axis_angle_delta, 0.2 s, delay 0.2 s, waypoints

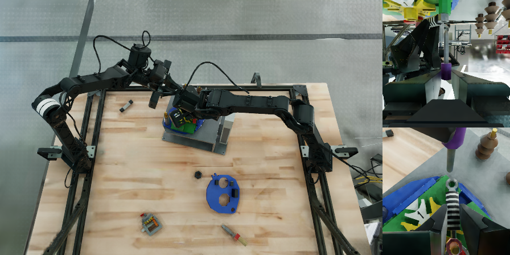R 194 40 144, 51 34 -79, 55 -83 0, 12. L 229 70 208, -23 -93 -28, 97 -24 -1, 13. Camera -310 19 1023, 43 1 -90, 0 -100 -1

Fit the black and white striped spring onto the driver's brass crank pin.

right position: -0.1 0.0 0.0; rotation: -0.88 0.43 -0.20 0.9; gripper: 0.0
left position: -0.4 -0.4 -0.6; rotation: 0.13 0.19 -0.97 0.5; gripper: 0.0
